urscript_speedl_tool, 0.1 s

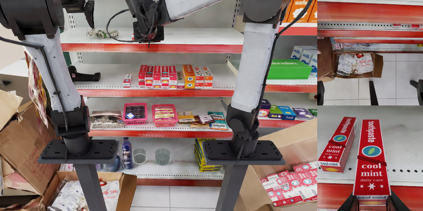R -34 163 776, 0 35 94, 100 -5 1, 31. L -271 109 690, 3 90 44, 100 -3 0, 98. Camera 414, 0 52 85, 100 1 0

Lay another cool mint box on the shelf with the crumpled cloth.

speedl(in_tool([0.033, 0.035, 0.132, -0.18, 0.05, 0.16]), a=5) # right
rq_move(192) # right
speedl(in_tool([0.000, 0.000, 0.000, 0.00, 0.00, 0.00]), a=5) # left
rq_move(0) # left
